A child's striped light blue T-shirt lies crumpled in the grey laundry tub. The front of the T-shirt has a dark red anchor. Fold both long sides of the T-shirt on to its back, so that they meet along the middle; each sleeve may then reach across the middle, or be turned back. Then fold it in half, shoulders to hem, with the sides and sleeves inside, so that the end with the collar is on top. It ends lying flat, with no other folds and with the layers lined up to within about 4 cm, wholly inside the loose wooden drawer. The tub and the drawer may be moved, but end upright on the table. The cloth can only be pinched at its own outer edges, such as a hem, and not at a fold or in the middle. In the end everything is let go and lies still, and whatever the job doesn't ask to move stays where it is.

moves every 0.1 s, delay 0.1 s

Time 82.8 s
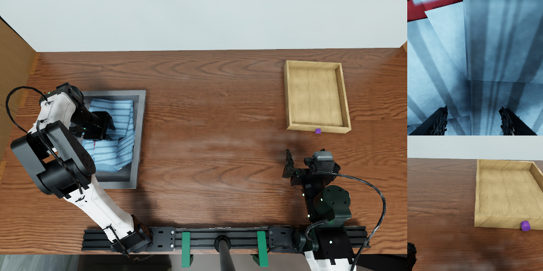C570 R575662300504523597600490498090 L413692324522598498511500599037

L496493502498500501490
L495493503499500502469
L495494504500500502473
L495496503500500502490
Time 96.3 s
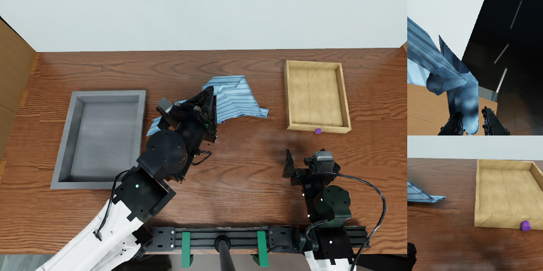C570 R575662300504523597600490498090 L506602314543503590469407518012

L512544469489512509490
L512545469486513510490
L509534478489510507490
L508528482487510506490
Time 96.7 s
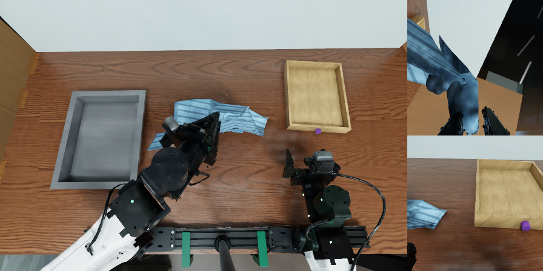C570 R575662300504523597600490498090 L509613304552517583481407531012

L507528484483510508490
L508521484480511508490
L510506487481511505490
L509505489481510504490
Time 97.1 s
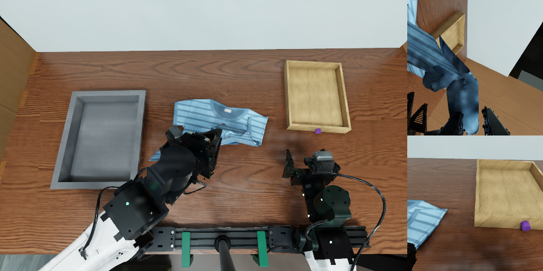C570 R575662300504523597600490498090 L511622298557539572497413550012

L508508491480510505490
L508510490479510506490
L509510490479510507490
L511516484481511508490
